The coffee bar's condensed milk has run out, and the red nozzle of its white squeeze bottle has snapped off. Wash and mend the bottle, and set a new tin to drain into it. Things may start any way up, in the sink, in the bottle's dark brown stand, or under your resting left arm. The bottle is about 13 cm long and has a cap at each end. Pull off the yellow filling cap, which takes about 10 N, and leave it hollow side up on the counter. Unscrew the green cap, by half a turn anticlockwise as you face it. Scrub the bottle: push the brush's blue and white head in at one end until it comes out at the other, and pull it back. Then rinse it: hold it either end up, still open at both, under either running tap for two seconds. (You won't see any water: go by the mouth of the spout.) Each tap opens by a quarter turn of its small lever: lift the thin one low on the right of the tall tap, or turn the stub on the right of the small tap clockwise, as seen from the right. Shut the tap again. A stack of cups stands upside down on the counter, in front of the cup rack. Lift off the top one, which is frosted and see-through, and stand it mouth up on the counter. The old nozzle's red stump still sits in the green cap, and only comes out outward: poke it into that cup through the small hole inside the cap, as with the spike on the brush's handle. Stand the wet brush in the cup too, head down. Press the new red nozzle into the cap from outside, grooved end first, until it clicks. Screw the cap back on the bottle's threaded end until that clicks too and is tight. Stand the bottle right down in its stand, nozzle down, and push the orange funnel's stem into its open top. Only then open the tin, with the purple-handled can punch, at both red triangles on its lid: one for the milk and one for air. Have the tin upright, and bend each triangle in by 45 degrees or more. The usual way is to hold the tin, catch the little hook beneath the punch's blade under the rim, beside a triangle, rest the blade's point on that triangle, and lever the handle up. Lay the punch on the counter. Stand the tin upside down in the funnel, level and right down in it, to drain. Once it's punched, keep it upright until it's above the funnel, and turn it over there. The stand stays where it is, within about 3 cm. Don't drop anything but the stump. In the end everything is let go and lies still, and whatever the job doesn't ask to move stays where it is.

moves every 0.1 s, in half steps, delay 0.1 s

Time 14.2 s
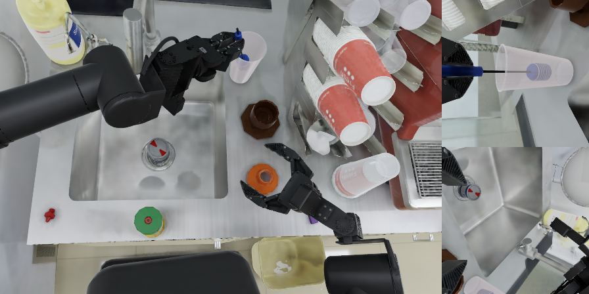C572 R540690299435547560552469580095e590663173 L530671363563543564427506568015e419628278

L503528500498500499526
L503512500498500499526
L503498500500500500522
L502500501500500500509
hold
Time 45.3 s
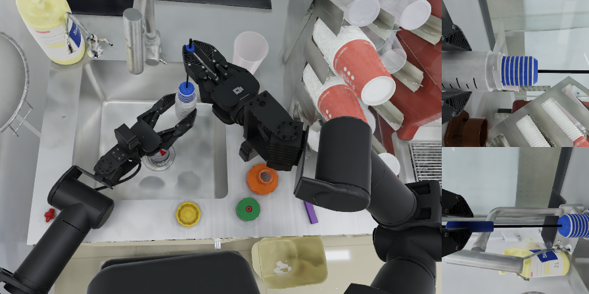C572 R501636335445525579418500443015e604650252 L504699336570499571571500430052e423682215

R500476503e491498513
R499486502
hold
hold
hold
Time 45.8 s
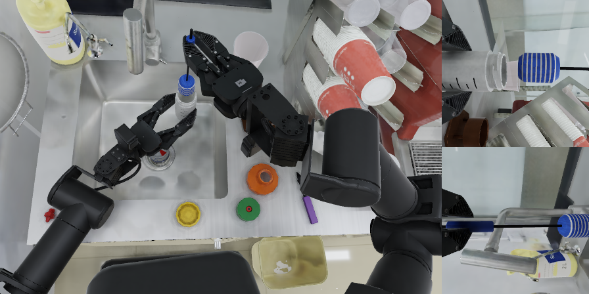C572 R501631336445524580418501443015e602649256 L504699336570499571571500430052e423682215

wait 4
R511502515497508498490
R524502532496518495490
R534498552496528492490
R541500562493534490490
R542498568493536490490 L496500499
R542498568493536490490 L491498499500498500490e484494501
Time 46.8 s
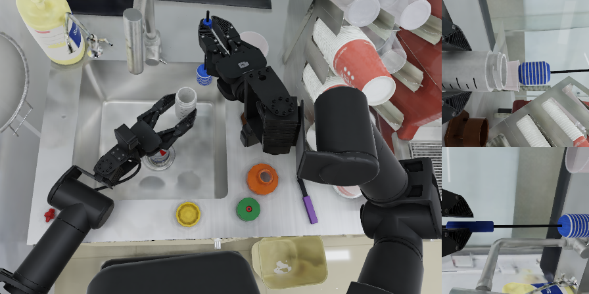C572 R510633348467532589407504464015e597647263 L504699336571499571571500429052e422682215

R540500567493536490490 L445488497500486500490e465490477
R542498568493536490490 L409474493500478500490
R542498568493536490490 L388476490500476500490
R544498569493536490490 L388476490500476500490
R542500568493536490490 L385474491500474500490
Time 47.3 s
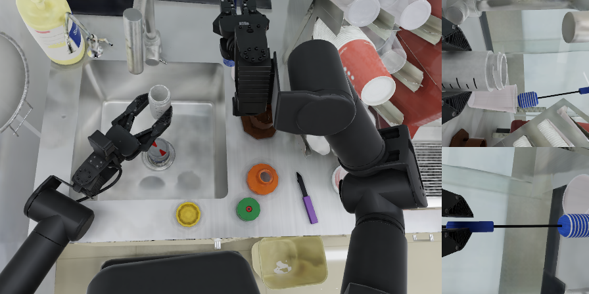C572 R523633365502540592401513497015e585641274 L486695335559500581581500441052e414679207

R544498569491536489490 L388474490500474500490
R538498560493532490490 L403480491500478500490
R534496552496528492490 L415482490500480500490
R523500536496520495490 L438486494500486500490e495492469
R516498526497514498490 L458490497500490500490e501496478
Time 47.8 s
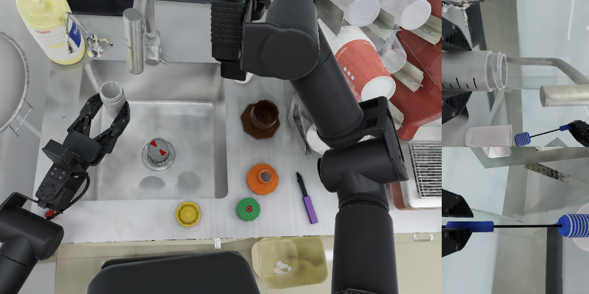C572 R533634380532544584405522524015e573633282 L461689333542500591591501458052e406674196

R508498513498508499490 L478494499
R502498504e503488502 L493498500
Re507492500
R506498502
R504498501
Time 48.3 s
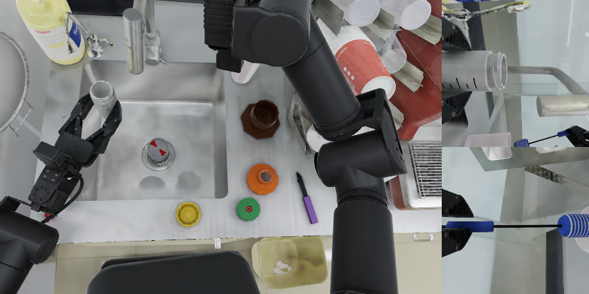C572 R534634383536545582407523528015e571630283 L458688332539500592592501461052e406674193

R504500501
R504500501
R504500501
R504500501
R504500501
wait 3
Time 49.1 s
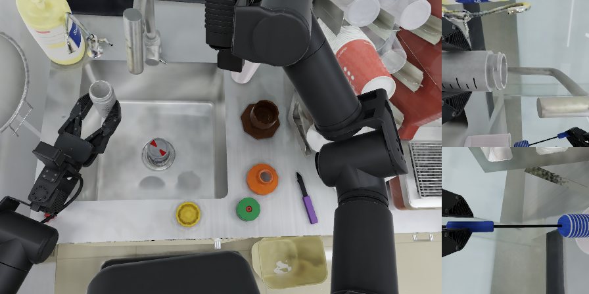C572 R535634383536545582407523529015e571631283 L457688332539500592592500461052e406673193

hold
R500522500
R500542500
R501576498
R503592500
R504604498
R502602497
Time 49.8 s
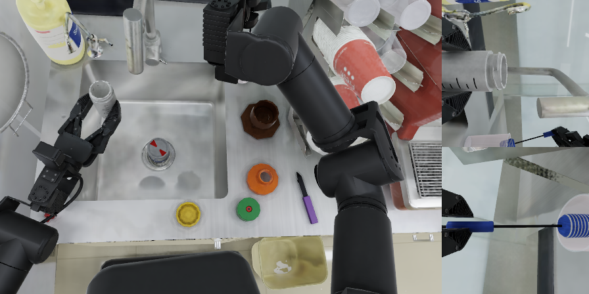C572 R535648383536544582407522529015e573638280 L457688332539500592592500461052e406673193

R502602497
R504602495
R504582495
R504562495
R503532500498500499525
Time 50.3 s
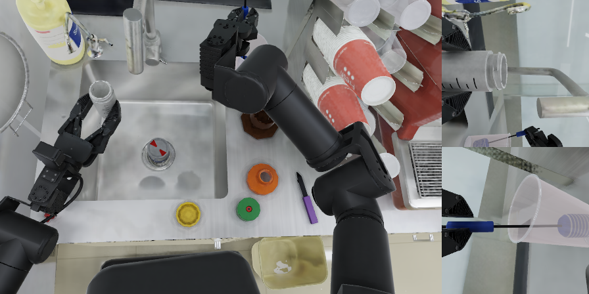C572 R535670383536545582407523528015e575647275 L457688332539500592592500461052e406673193

R503516500498500499525
R503502500500500500521
R501502498500500500509
hold
hold
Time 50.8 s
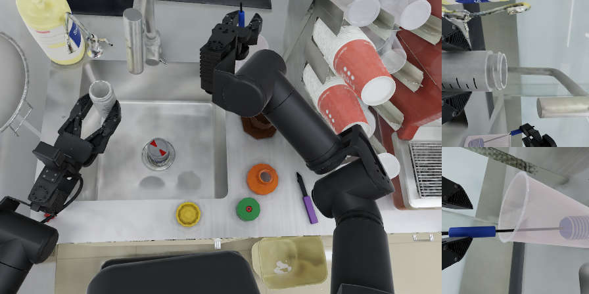C572 R536672383536545582407523528038e575648274 L457688332539500592592500461052e406673193

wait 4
R491488479
R480476456
R459476441504502518500
R447482434508502536500
R435506443512504561500
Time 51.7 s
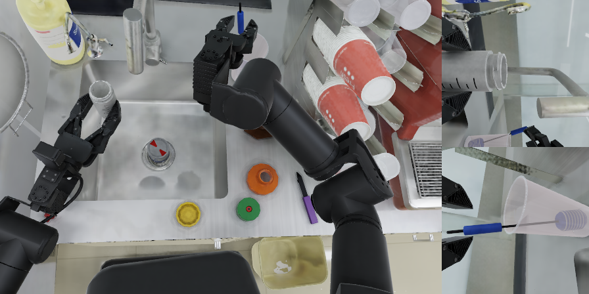C572 R530668374533545583406514530039e575652271 L457688332539500592592500461052e406673193

R430522457515508578500
R431544462510510584500
R430554464507510589500
R441568472500512589500
R445580477494510587500
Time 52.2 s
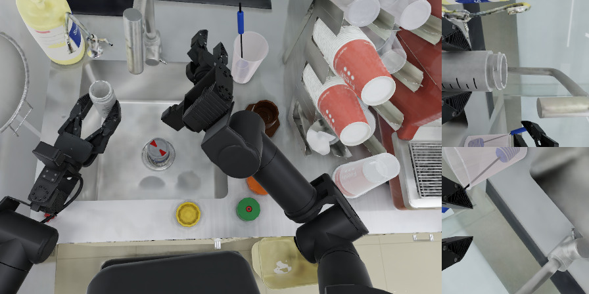C572 R514672366507548587420450534039e572669255 L457688332539500592592500461052e406673193

R453592486488512588489
R458602489484512587489e470532436
R461606492480510585491e481522449
R464604496482510583500
R470590498483510574500
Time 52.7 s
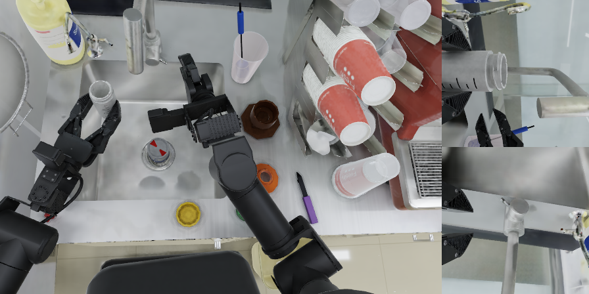C572 R499692363473547584484412544029e563680237 L457688332539500592592500461052e406673193

R475582497483508564500e491506481
R484558498489506546500e510500500
R494542501493504527500
R494518501498500513500
R499508502
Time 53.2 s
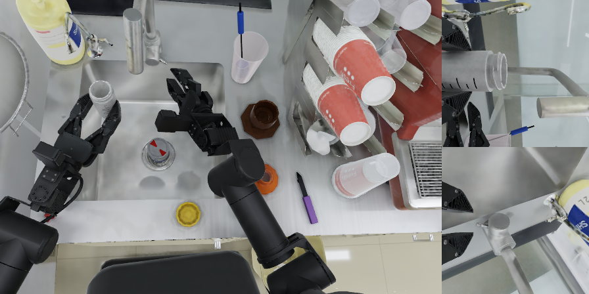C572 R493709362455537581532422553028e559682232 L457688332539500592592500461052e406673193

hold
hold
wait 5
R495504511
R490508525
R482512539
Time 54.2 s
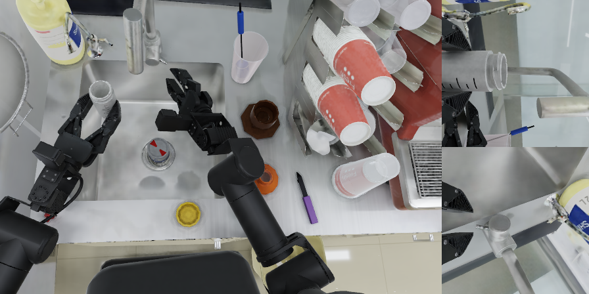C572 R492710363455537581533422554028e559682232 L457688332539500592592500461052e406673193

R476516547e502476566
R475516544e506474566
R483514540
R487506528504496488500
R489498522509492481500
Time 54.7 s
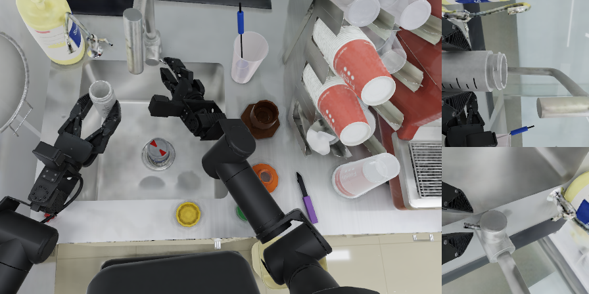C572 R487714374455537581532422553028e558677246 L457688332539500592592500461052e406673193

R496488512518484469500e538476540
R508482506523480458500e556474538
R508476503525478452488
R497472500527478453488
R495468504530478452491
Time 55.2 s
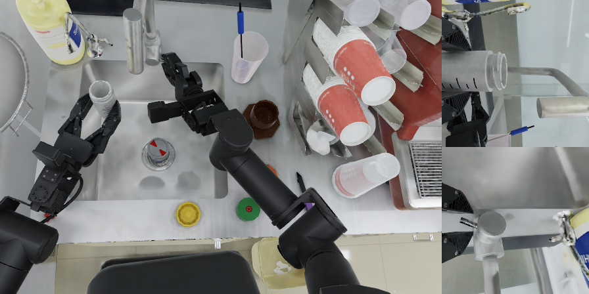C572 R487712376455538581496409541023e565671254 L457688332539500592592500461052e406674194

R492466504530476452500
R486468502528476451500 L526498509
R484470501529476450500 L550498519
R480472500531474448500 L567496524
R480476500531474448500 L567496524
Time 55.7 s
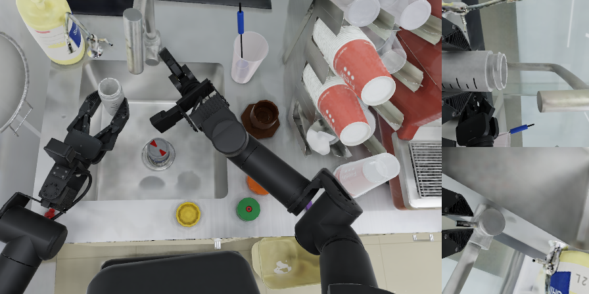C572 R485706376456538581449415512018e571665261 L463688335538500592592500462052e409676196

R483480500527478453500 L561496522
R483484500524480460500 L553496519
R486486499517486473500 L537498514
R488490499511490481500 L527498510
R491492499507494490500 L514500505
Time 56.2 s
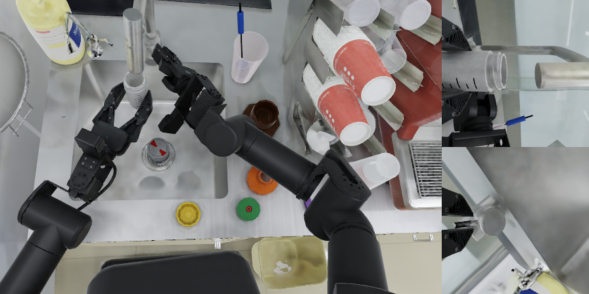C572 R482703376456538581423438486018e573659267 L475687340538500592592500462052e416680202

R494494498 L507500500
R496496499
R496496499
R497496498
R497496498
R497496498
R497496498
R496496499
R496496499
R496498499
R496498499
R496498499
R496498499
R496498499
R497498498
R498498499
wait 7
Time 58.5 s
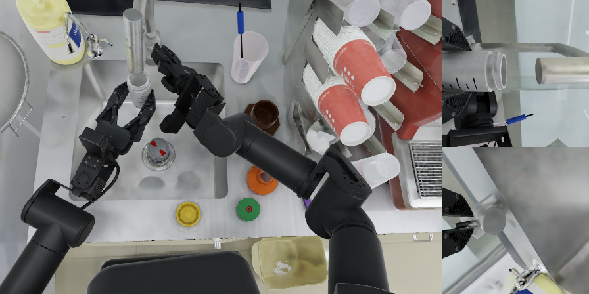C572 R481702376455537581421441484018e573658267 L477687340539500592592500461052e417680203

hold
hold
hold
hold
hold
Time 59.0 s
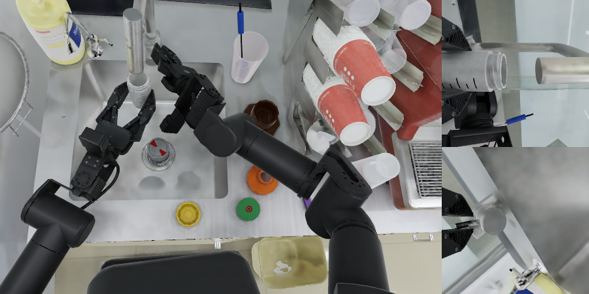C572 R481702376455537581421441484018e573658267 L477687340539500592592500461052e417680203

hold
hold
hold
hold
hold
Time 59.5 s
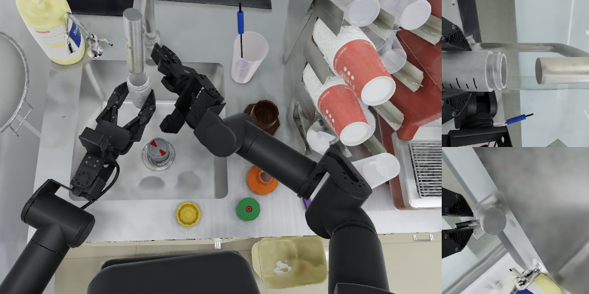C572 R481702376455537581421441484018e573658267 L477687340539500592592500461052e417680203

hold
hold
hold
hold
hold
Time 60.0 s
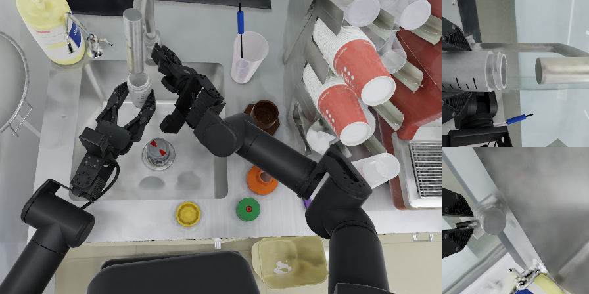C572 R481702376455537581421441484018e573658267 L477687340539500592592500461052e417680203

hold
hold
hold
hold
L484500495
L465500490
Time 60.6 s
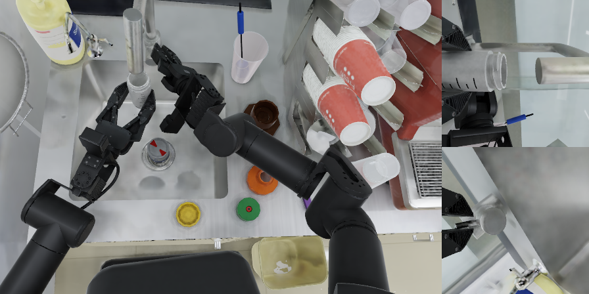C572 R481702376455537581421441484018e573658267 L476687340539500592592500461052e416680202

R503502500492506511500 L440502481
R507504500485512524500 L427502474
R514510501477520542500 L429504475
R520518500470526555500 L438502480
R523528499466528557500 L456502485
